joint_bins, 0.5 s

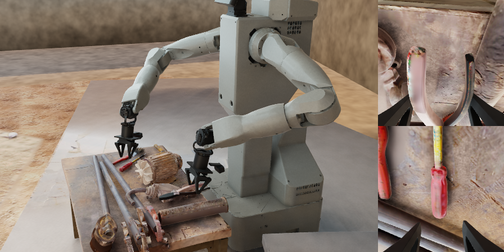R joints -70 -35 100 84 87 52 16, 617 -65 70, 16 16 -97, -68 74 1, 45. L joints 18 76 -50 -114 -63 -35 50, 434 375 88, 22 2 -97, -8 100 0, 58. Camera 959 1764 889, -32 -88 -34, -94 34 0

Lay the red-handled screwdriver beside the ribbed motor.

128 128 128 128 128 128 129 125 126 126 126 134 121 129 122 50
